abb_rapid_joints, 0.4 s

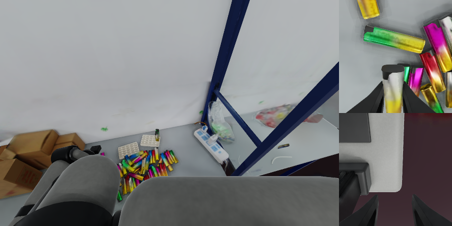R joints 54 19 1 -102 1 45 0, 67 -198 -167, -1 0 -100, 1 -100 0, 38. L joints 33 50 28 -118 61 79 8, 285 399 62, 8 -5 -100, 15 -99 6, 19. Torso joints 720. Base. Camera 64 62 717, 70 1 -72, 0 -100 0
T_ROB_R: MoveAbsJ [54.3,19.3,1.4,-102.1,1.1,45.2,-0.4], vmax, fine, tool0;
T_ROB_R: g_MoveTo 38.3;
T_ROB_L: MoveAbsJ [33.4,50.4,28.4,-118.5,60.7,79.4,7.6], vmax, fine, tool0;
T_ROB_L: g_MoveTo 19.2;
Set_torso [720.0];
Set_base [0.0,0.0,0.0];

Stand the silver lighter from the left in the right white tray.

T_ROB_R: g_MoveTo 37.9;
T_ROB_L: MoveAbsJ [41.5,40.8,32.5,-134.0,56.0,69.5,7.0], vmax, fine, tool0;
T_ROB_L: g_MoveTo 14.4;
Set_base [-0.2,-0.2,0.0];
